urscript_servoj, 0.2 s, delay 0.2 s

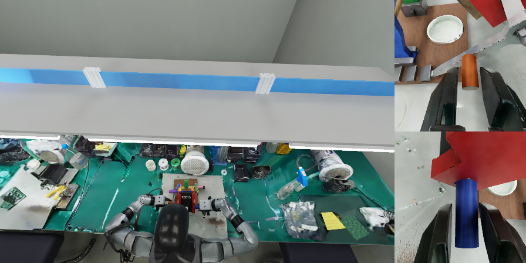R joints -32 -66 31 -18 22 7 58, 218 -84 82, 2 73 -69, 98 12 15, 24. L joints -34 73 -49 -1 -38 -13 -48, 234 100 53, 13 -84 -53, -99 -7 -12, 21. Camera -48 -66 1090, 64 3 -76, 7 -100 2
servoj([-0.5552, -1.1605, 0.5396, -0.3213, 0.3822, 0.1187, 1.0105]) # right
rq_move(181) # right
servoj([-0.5953, 1.2774, -0.8469, -0.0124, -0.6587, -0.2312, -0.8293]) # left
rq_move(190) # left

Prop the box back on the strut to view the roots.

servoj([-0.5572, -1.1605, 0.5418, -0.3238, 0.3796, 0.1256, 1.0108]) # right
rq_move(214) # right
servoj([-0.5944, 1.2791, -0.8434, -0.0082, -0.6592, -0.2393, -0.8314]) # left
rq_move(222) # left
